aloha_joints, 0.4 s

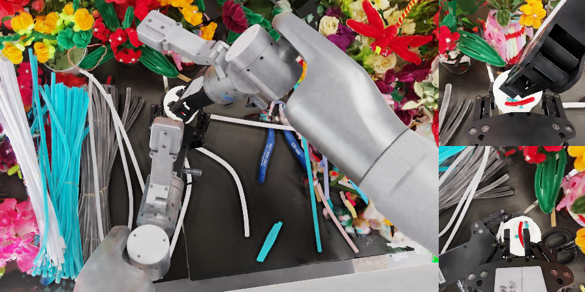R joints 22 5 -44 -67 7 54 25, 394 59 77, 14 46 -88, 75 -62 -21, 17. L joints 6 6 35 -52 -7 -28 11, 393 57 40, 91 -28 -31, -30 -95 0, 54. Camera 123 35 1035, 19 -3 -98, -14 -99 0
[0.101, 0.098, 0.618, -0.908, -0.131, -0.489, 0.193, 0.77, 0.378, 0.082, -0.767, -1.162, 0.129, 0.945, 0.431, 0.24]

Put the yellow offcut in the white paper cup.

[0.101, 0.098, 0.618, -0.908, -0.131, -0.489, 0.193, 0.76, 0.394, 0.119, -0.786, -1.231, 0.186, 0.999, 0.410, 0.31]
